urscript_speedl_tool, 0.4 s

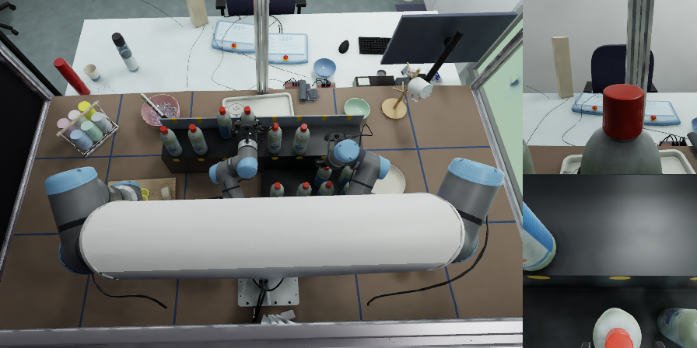R 275 1259 567, -1 97 26, 100 0 2, 58. L -71 1197 765, -2 34 94, 100 0 2, 58. Camera 1496, -1 92 39, 100 1 0

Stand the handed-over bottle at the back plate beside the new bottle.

speedl(in_tool([-0.007, 0.000, 0.023, 0.00, 0.00, 0.00]), a=5) # right
rq_move(86) # right
speedl(in_tool([-0.001, 0.000, 0.001, 0.00, 0.00, 0.00]), a=5) # left
rq_move(200) # left
